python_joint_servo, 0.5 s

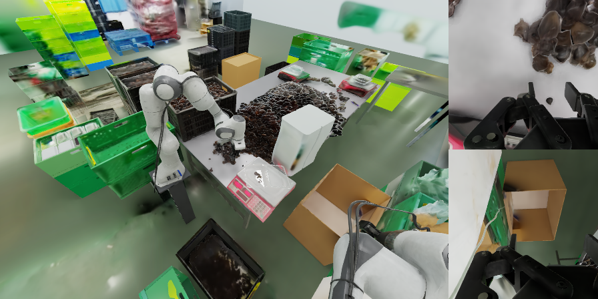R joints 3 -63 9 -160 5 125 7, 345 -440 399, 48 2 -88, 0 100 2, 87. L joints 5 5 -33 -149 5 152 39, 389 304 79, 0 1 -100, 95 31 0, 45. Camera -131 -254 994, 40 54 -74, 80 -60 0
right.servo_j([0.059, -1.106, 0.152, -2.792, 0.081, 2.190, 0.118])
right.gripper.move(0.087)
left.servo_j([0.096, 0.084, -0.575, -2.595, 0.079, 2.653, 0.680])
left.gripper.move(0.045)

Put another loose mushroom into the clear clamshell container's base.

left.servo_j([0.066, 0.246, -0.482, -2.603, 0.278, 2.805, 0.556])
left.gripper.move(0.049)
